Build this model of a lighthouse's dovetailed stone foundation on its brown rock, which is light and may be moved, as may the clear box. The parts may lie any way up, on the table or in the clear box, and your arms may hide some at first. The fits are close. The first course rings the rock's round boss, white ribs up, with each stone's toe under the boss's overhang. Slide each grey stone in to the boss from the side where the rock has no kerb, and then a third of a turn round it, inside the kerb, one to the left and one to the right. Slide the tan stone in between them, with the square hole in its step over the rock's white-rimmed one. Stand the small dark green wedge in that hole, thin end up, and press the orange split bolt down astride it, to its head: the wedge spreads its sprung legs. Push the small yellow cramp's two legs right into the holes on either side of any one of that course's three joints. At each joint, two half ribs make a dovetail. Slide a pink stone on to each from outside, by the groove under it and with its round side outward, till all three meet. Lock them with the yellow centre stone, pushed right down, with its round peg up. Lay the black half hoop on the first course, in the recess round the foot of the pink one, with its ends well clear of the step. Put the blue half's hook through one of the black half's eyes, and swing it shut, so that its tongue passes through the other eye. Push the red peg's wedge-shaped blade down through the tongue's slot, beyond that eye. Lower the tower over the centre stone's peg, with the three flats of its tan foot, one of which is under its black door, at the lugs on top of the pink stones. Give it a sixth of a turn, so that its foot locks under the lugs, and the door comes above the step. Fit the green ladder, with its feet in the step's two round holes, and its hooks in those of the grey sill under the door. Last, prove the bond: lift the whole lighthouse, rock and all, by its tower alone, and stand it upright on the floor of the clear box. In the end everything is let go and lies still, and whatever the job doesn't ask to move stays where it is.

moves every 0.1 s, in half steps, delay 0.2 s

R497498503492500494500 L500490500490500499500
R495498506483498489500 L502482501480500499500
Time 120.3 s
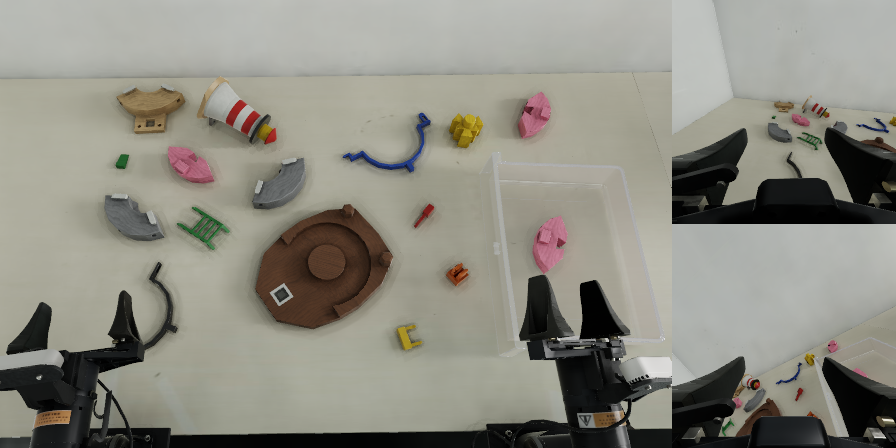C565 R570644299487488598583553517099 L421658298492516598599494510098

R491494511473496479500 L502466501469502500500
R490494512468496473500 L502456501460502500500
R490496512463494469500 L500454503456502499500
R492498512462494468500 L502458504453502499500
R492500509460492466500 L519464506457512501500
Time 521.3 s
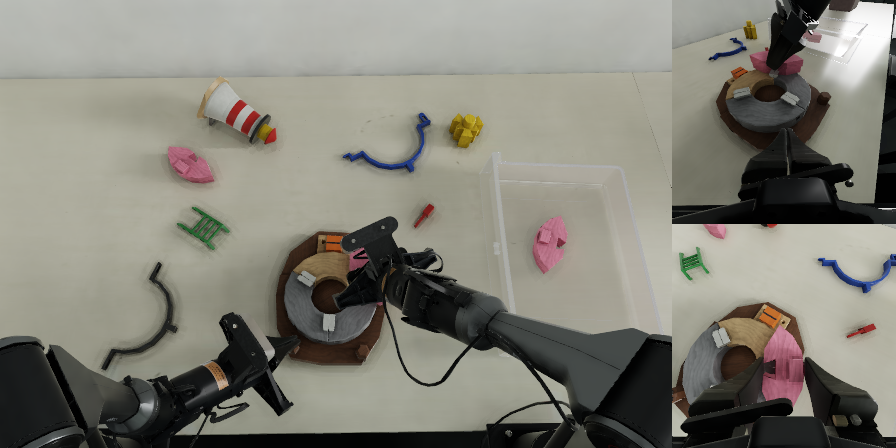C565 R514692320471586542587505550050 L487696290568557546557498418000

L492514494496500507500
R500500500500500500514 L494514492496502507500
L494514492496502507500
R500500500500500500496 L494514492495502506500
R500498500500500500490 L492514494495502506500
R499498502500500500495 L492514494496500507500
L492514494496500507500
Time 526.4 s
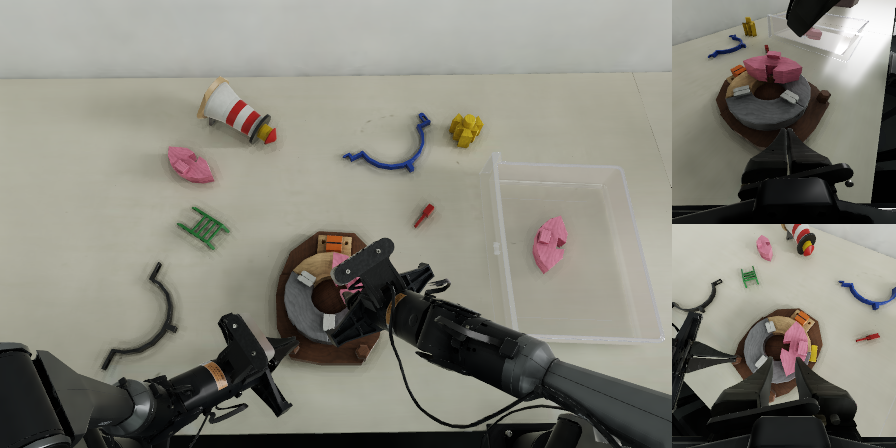C565 R507676304454580538574510567017 L486696289567560545557498418000

R495506454529464527492 L502436501505500494500
R504524459530470523500 L517436530498490493500
R508538462531476519500 L533438560491482492500
R515550470524484512500 L541444585485472490514
R515560476515490505500 L539450596482466490512
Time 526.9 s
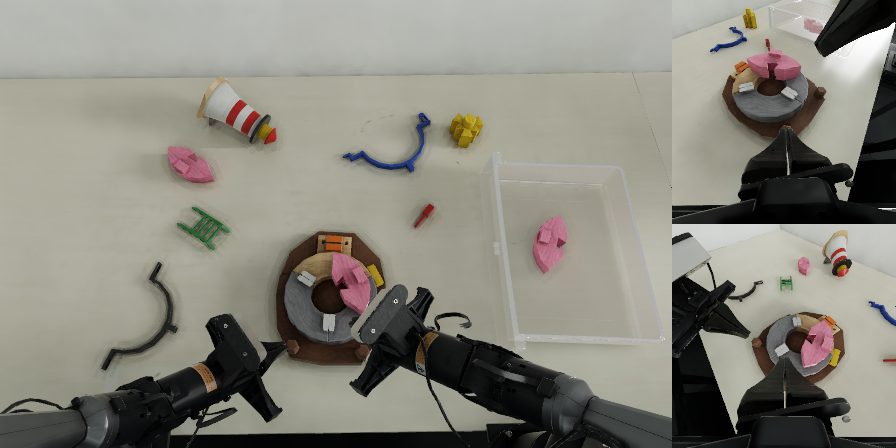C565 R508681293434566535552507585000 L484691289562566543560495420000

R509542484509494502500 L531462574489476491508
R504532493506496502500 L524470576490474494511
R502530501 L521472586485470495511
R500522503 L520472575490476494506
R500508503 L515472581491472492511
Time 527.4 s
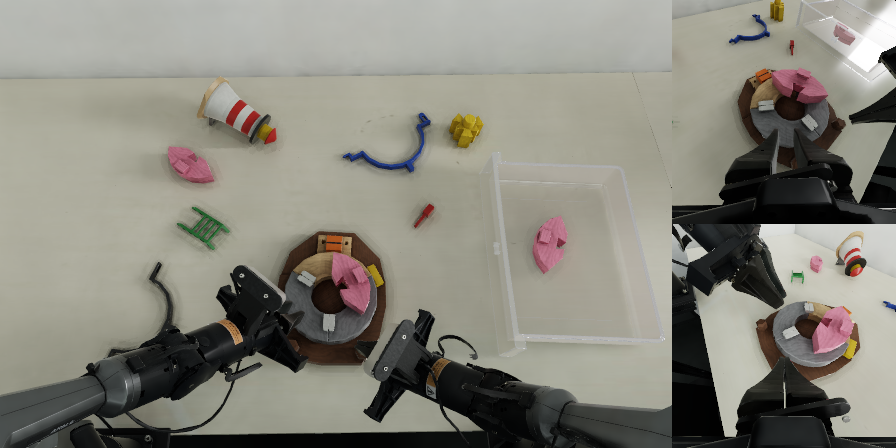C565 R509692289432564535547502588000 L488688304552573544575485436022

L510474590490468494510
R503498503 L510474577494474495505
R503508503 L504472582494470495510
R504516501 L499474591493466496509
R502512501 L501474579497472495500
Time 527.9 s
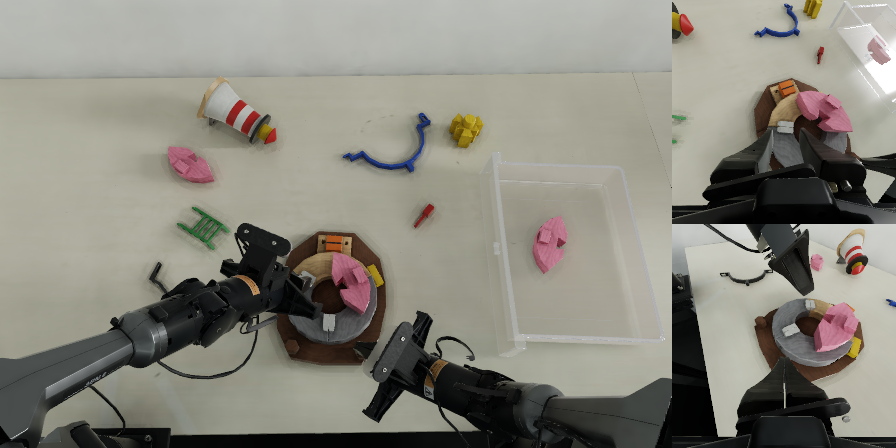C565 R509693289431563535547502588000 L488687316542580543586479454038

R500510503 L496476581497472495509
R500512503 L491478587494468495509
R503508503 L495478574497474495500
R503508503 L488478579497472495509
R504510501 L481480587495466496508
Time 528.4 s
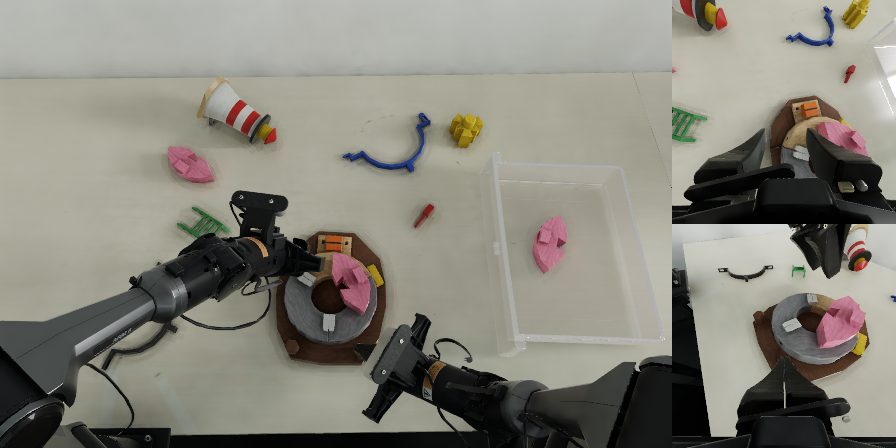C565 R509696289431563535547502588000 L484687331529586543595478478052

R504510501 L487478573498472496500
R510514498 L480480575498470496509
R514520496 L473482584497466497509
R515520495 L480482572501474496500
R515518495497502495500 L472482573500470497505
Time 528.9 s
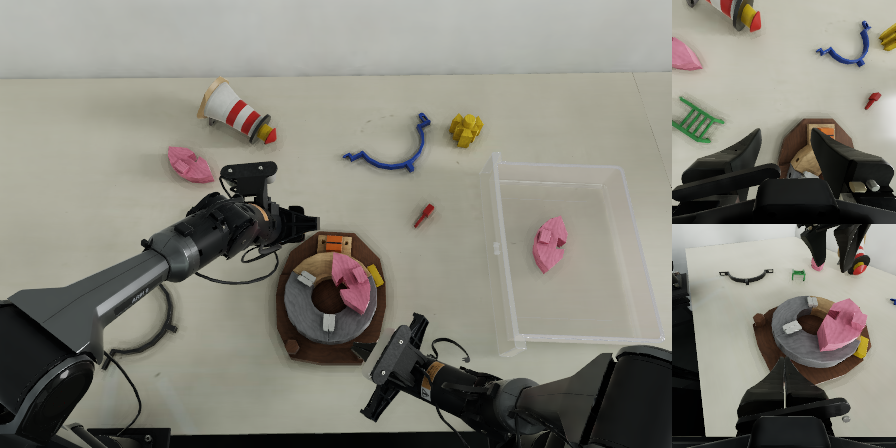C565 R508697290429560536547502588000 L479687341519590540598479499066

R518518494497502492500 L465484578498466499505
R518520494497502492500 L452484588497458497500
R518520494497502492500 L443488588497454500500
R517518496495502493500 L439490584497454500500
R514516496495502493500 L436490582497454500500
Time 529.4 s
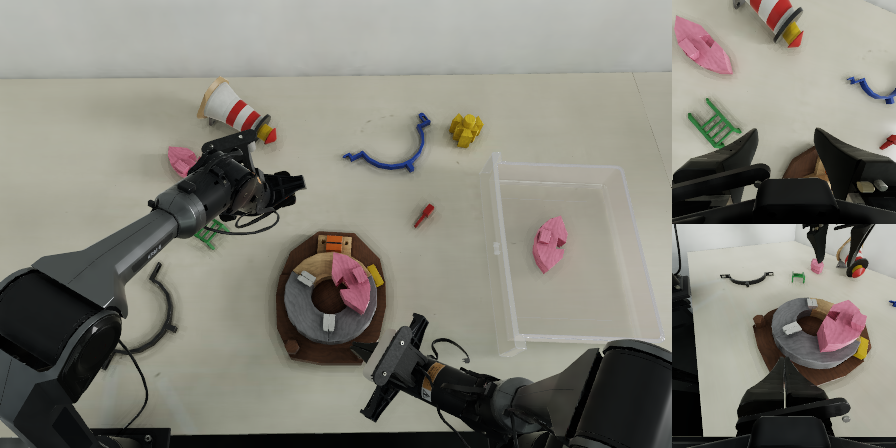C565 R508697290428559537547502588000 L469688353507593535595483526070

R512516495495502493500 L432492576499454502500
R513514498495502493500 L428494572499454502500
R511514496497502495500 L426496565500454503500
R510512495497500495500 L427498561500456503500
R508510497497500495500 L447494550503470503500
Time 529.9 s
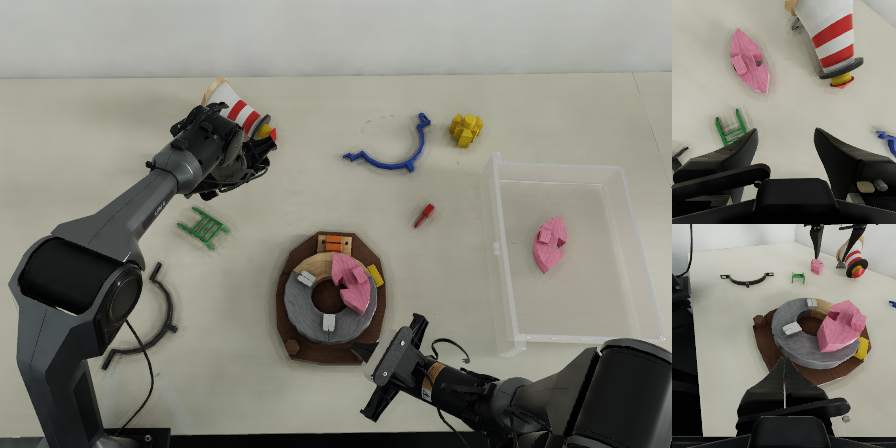C565 R508697290428559537547502588000 L454691364493596526582491557070

R508510497497502495500 L455494543506474502500
R510512498497502495500 L461494540506476502500
R508512497497500495500 L461494540506478502500
R508510497497500495500 L462492538506480502500
R508510497497500495500 L473490535510488501500
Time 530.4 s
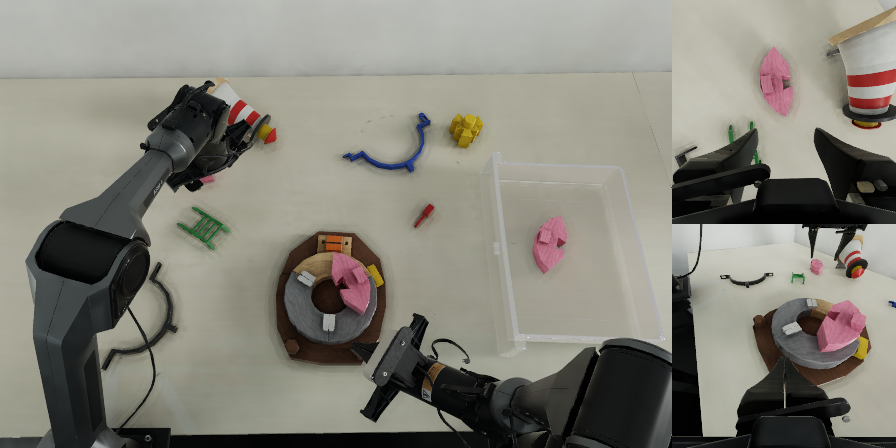C565 R508697290428558537547502588000 L444693368485597518568497573070

R510512498497502495500 L478490531510490501500
R510512498497502495500 L481492531510492501500
R510510498497502495500 L480494530510490501500
R508510497497500495500 L477494530510490501500
R508512497497500495500 L477494530509490502500
